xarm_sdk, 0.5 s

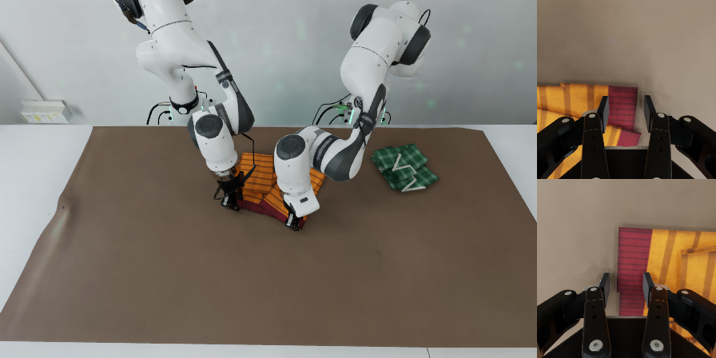R 526 -139 14, 5 13 -99, -96 28 -1, 41. L 596 55 14, 5 13 -99, 92 -38 0, 42. Camera 1052 -40 879, -59 0 -81, -1 100 1
right.set_servo_cartesian([526.3, -139.2, 14.3, -179.6, 7.9, -106.0])
right.set_gripper_position(394)
left.set_servo_cartesian([596.0, 54.7, 14.2, -179.9, -7.8, 67.5])
left.set_gripper_position(406)

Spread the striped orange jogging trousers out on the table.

right.set_servo_cartesian([524.9, -139.2, 19.2, -179.9, 7.8, -106.1])
right.set_gripper_position(0)
left.set_servo_cartesian([595.0, 55.1, 18.4, -180.0, -8.0, 67.5])
left.set_gripper_position(4)
